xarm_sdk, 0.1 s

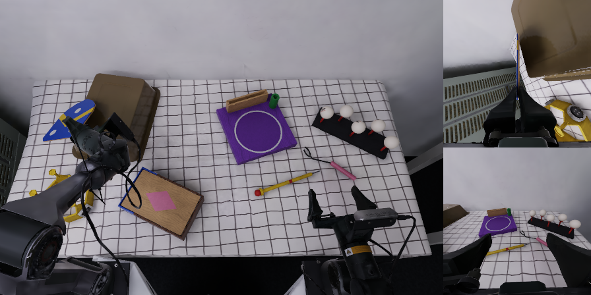R 180 -283 173, 97 8 -25, 8 -100 -3, 100. L 353 371 169, 52 69 -51, -32 -39 -86, 5. Camera 0 3 850, 41 -2 -91, -1 -100 1
right.set_servo_cartesian([180.4, -282.6, 173.0, -173.7, -75.6, -1.6])
right.set_gripper_position(850)
left.set_servo_cartesian([353.1, 371.4, 169.3, -120.4, 0.7, -37.8])
left.set_gripper_position(38)

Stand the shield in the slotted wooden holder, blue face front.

right.set_servo_cartesian([180.4, -282.6, 173.1, -173.8, -75.6, -1.6])
left.set_servo_cartesian([352.7, 372.4, 175.2, -119.7, 0.3, -37.4])
left.set_gripper_position(0)
